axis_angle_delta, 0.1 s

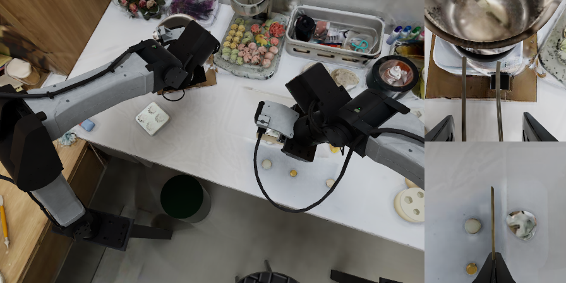R 275 -35 129, 8 42 -90, 99 -11 4, 1. L 420 232 121, 54 25 -80, 41 -91 0, 53. Camera 47 -5 742, 30 19 -94, 22 -97 -12

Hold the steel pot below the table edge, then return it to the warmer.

right position: 0.0 0.0 0.0; gripper: 0.0
left position: 0.0 0.1 -0.4; rotation: -0.44 0.70 -0.55 0.8; gripper: 5.3
